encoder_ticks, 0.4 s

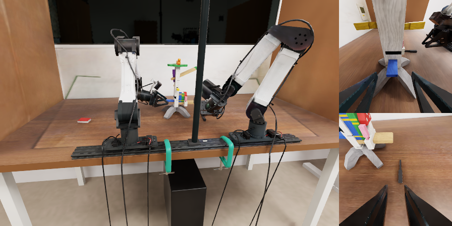R joints 61 71 14 2 44 47, 215 -105 60, 80 3 -60, 1 -100 -4, 34. L joints -1 122 67 -28 73 82, 365 82 84, 3 -96 -28, -100 -3 0, 70. Camera -597 174 378, 93 -11 -36, -12 -99 0
2742,2859,2211,2067,2548,2581,34,2033,3435,2814,1730,2884,2985,70

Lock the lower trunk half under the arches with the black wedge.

2735,2894,2177,2111,2550,2575,33,2033,3435,2814,1731,2884,2985,70
